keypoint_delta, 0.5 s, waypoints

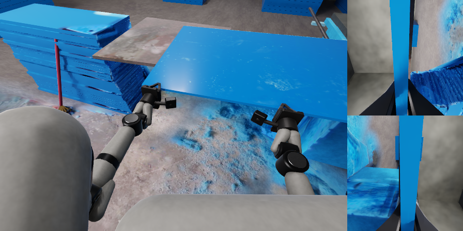R 409 447 462, 32 4 95, 0 -100 5, 11. L -67 455 604, 31 1 95, 1 100 -2, 11. Base. Camera 449, 0 73 68, 100 0 0

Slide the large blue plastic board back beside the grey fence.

R526499491510488496510511495 L532500509510488498510510497 B500500500
